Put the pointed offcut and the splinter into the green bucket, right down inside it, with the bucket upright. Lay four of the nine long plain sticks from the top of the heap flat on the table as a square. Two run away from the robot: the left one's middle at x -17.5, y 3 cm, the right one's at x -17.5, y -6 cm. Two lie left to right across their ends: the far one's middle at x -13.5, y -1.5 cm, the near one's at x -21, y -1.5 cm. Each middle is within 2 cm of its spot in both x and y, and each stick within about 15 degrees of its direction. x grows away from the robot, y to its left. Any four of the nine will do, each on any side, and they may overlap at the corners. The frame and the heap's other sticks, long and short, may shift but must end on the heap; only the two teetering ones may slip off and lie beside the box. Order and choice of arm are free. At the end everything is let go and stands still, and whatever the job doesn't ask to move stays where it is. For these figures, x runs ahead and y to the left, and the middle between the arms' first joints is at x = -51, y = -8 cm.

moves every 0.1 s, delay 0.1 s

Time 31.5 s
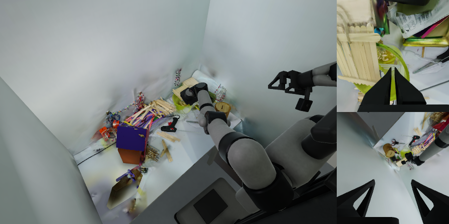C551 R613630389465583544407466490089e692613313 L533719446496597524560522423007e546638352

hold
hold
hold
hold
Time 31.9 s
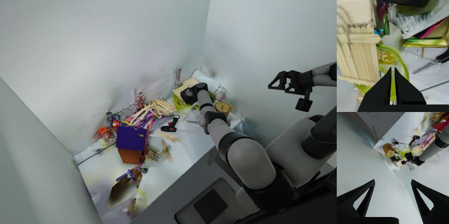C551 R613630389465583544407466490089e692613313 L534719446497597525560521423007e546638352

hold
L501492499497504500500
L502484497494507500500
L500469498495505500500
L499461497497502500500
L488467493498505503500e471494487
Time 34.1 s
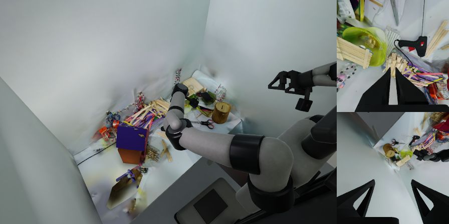C551 R613630389465583544407466490089e692613313 L513703429486595527454518413011e513625331

L474503493501517509505
L475503494501518508500
L475503494500519508500
L475502494500518509500
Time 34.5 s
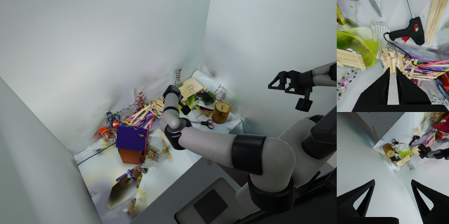C551 R613630389465583544407466490089e692613313 L503706426484594531431512428015e513622330

L478500495501518509500
L480500496501519508500
L480502494500517507500
L485502496500510505500
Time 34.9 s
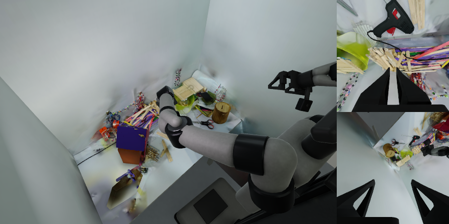C551 R613630389465583544407466490089e692613313 L496706424483592536416506446015e513621331

L493504501500506503500
L495506503500505502500
L496507503500504502500
L497506503500503501500
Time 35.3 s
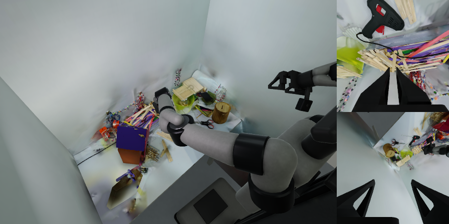C551 R613630389465583544407466490089e692613313 L492708423482591537411501453015e515621333

L498505503
L498504502501502501500
L499504502
L497504502500502501500
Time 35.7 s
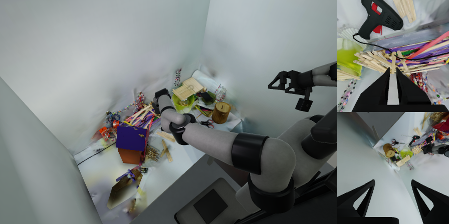C551 R613630389465583544407466490089e692613313 L491711424482591538410501456015e516623335

L497504502500503501500
L499502502
hold
hold
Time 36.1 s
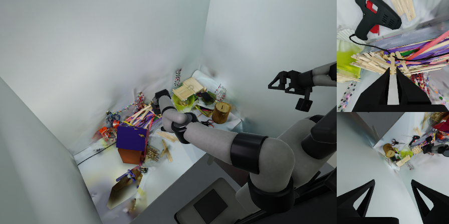C551 R613630389465583544407466490089e692613313 L490712424482590539409500458015e518624336

hold
hold
L499504500500500500506
L500508500500500500506
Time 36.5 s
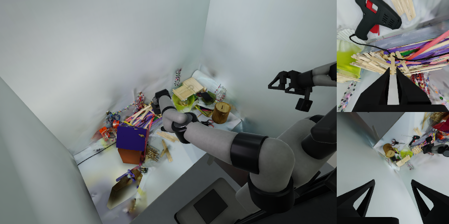C551 R613630389465583544407466490089e692613313 L490712424482590539409500458017e518624337

L502510500
L502509501
L501504502
L501504501
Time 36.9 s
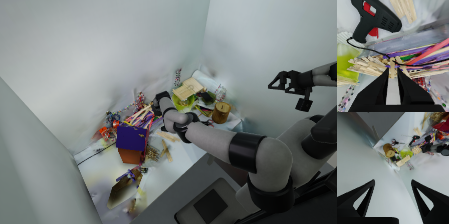C551 R613630389465583544407466490089e692613313 L490715424482591538409499458021e520626338

L500504501
L500505501
L500503501
L501503502
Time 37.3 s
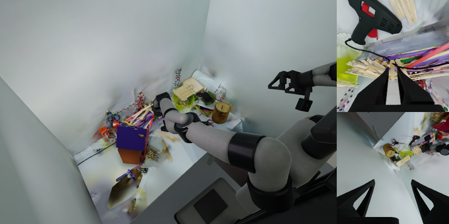C551 R613630389465583544407466490089e692613313 L490717424482591538409499458021e521627339

L500502502
L500502501500500500487
L500501501501500500487
L500500500501500500495
